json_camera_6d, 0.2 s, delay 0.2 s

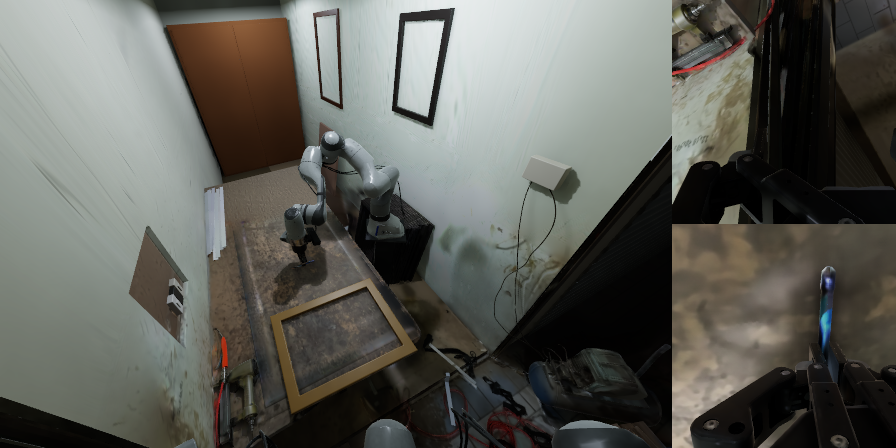R -175 211 1298, 7 76 64, 39 57 -72, 8. L -252 489 394, -40 68 61, -13 62 -78, 87. Camera 1001, -6 -77 -64
{"right": {"position": [-0.175, 0.211, 1.298], "rotation": [0.917, -0.300, 0.263, 0.393, 0.571, -0.721], "gripper": 0.008}, "left": {"position": [-0.252, 0.489, 0.394], "rotation": [0.907, 0.389, 0.163, -0.126, 0.617, -0.777], "gripper": 0.087}}

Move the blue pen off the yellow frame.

{"right": {"position": [-0.177, 0.217, 1.300], "rotation": [0.918, -0.295, 0.267, 0.392, 0.565, -0.726], "gripper": 0.032}, "left": {"position": [-0.252, 0.489, 0.394], "rotation": [0.907, 0.389, 0.163, -0.126, 0.617, -0.777], "gripper": 0.087}}
